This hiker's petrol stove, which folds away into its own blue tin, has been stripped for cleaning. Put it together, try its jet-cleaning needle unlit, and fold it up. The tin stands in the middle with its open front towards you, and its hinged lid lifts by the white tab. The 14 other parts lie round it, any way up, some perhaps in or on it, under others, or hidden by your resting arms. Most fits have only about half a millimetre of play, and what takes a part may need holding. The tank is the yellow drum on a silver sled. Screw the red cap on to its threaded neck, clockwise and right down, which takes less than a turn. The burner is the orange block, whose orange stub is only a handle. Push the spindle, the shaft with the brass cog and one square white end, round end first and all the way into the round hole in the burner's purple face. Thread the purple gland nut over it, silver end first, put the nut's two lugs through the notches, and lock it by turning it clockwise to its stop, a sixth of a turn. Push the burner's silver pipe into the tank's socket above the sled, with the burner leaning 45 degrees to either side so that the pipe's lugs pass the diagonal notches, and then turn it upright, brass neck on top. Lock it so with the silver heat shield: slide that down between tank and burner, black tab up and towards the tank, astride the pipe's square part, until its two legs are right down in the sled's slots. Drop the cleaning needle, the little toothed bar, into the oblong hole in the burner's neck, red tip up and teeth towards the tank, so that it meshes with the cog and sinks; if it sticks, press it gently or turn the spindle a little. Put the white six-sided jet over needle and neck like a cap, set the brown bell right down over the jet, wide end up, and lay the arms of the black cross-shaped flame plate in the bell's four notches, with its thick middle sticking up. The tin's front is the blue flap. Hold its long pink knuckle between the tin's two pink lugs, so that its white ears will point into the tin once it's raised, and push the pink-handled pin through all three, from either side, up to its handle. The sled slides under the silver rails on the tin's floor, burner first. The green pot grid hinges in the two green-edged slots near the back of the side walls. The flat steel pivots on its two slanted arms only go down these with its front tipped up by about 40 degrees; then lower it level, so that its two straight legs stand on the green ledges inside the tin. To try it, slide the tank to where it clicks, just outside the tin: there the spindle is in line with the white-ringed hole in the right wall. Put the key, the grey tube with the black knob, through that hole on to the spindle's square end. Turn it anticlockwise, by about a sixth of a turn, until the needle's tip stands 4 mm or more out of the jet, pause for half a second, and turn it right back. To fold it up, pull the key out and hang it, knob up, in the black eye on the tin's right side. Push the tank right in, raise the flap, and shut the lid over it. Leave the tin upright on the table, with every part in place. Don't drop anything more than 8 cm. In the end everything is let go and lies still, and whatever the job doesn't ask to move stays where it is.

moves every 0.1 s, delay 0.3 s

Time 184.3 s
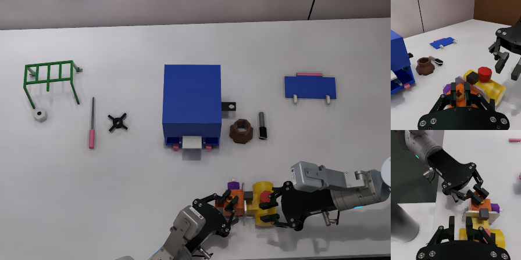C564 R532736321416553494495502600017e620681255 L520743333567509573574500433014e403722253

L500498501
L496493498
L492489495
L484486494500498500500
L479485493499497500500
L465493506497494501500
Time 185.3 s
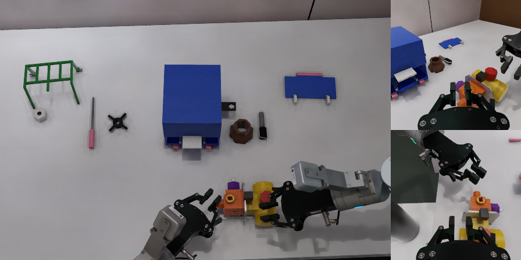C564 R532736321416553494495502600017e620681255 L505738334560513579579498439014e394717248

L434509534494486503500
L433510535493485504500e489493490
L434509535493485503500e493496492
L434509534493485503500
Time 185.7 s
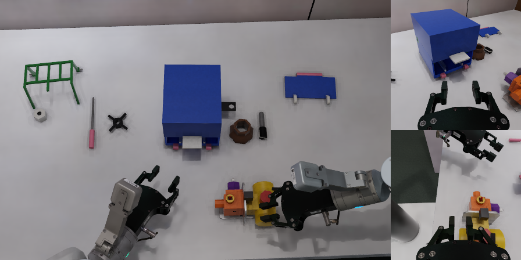C564 R532736321416553494495502600017e620681255 L480743346544524586589495456040e387713244

L434511534493486503500
L434509535493486503500
L433509535493485503500
L437507532494486503500
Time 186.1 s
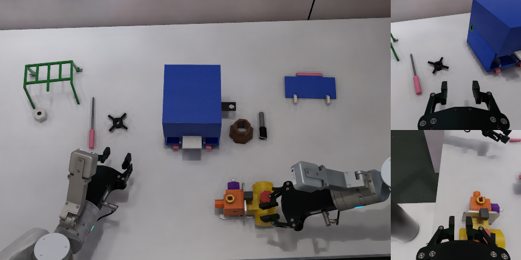C564 R532736321416553494495502600017e620681255 L455747359525535590597495475040e385710242

L443506530495487503500
L451505526495489502500
L458505523496491502500
L467503519497493502500e508503509
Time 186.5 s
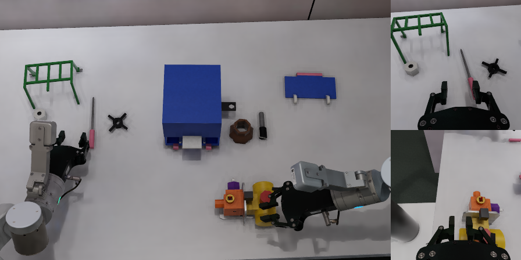C564 R532736321416553494495502600017e620681255 L430751371507544589600497494040e385708245

L474503515497494501500e508504508
L483502510498496500500
L489502506499497500500
L495500503
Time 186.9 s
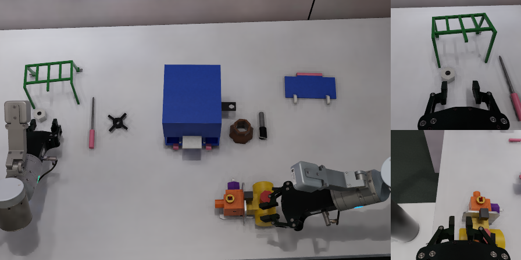C564 R532736321416553494495502600017e620681255 L416753379496549587600499505040e387708248

hold
hold
hold
L499504506
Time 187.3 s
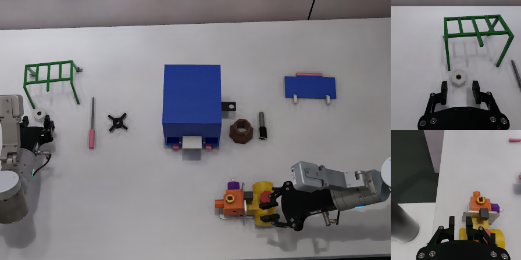C564 R532736321416553494495502600017e620681255 L413754380494550586600500507040e388709250

L499507510
L500508510
L500507507
L500506506
L500505506
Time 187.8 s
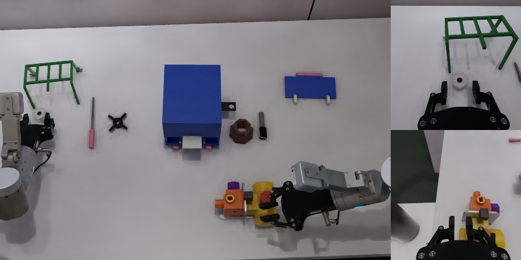C564 R532736321416553494495502600017e620681255 L413756383494550586600499508040e390709252

L500505506
L500505506
L500505506
L500503504499500501460
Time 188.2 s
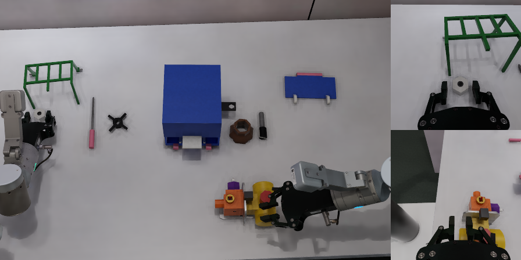C564 R532736321416553494495502600017e620681255 L412758385494550586600499508040e392710254

L501501501500500501460
L501500500500500500472
L501501499500500500476
L501502499500500500476
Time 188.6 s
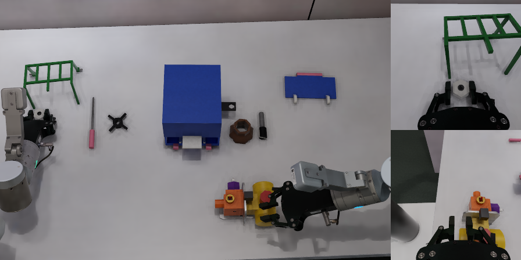C564 R532736321416553494495502600017e620681255 L412759387493550586600500508025e393710255

L501502499500500500476
hold
hold
hold
hold
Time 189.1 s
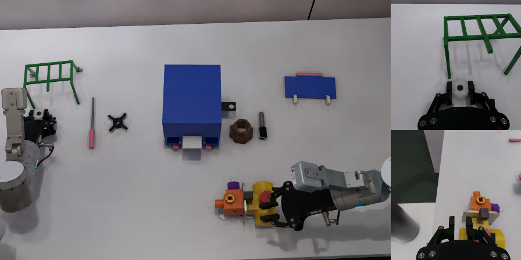C564 R532736321416553495495502600017e620680255 L413759387493550586600500508025e393710255

R502498506500502500500 L501496499
R503495513500505499500 L503491499
R506490525501510498500 L506484497500501500490
R508485532502513498500 L508477496500502500490
R509484533502513498500 L519480490501504500490
R508485532501513498500 L529487486502505499490
R505488524501509498500 L538494481501506499490
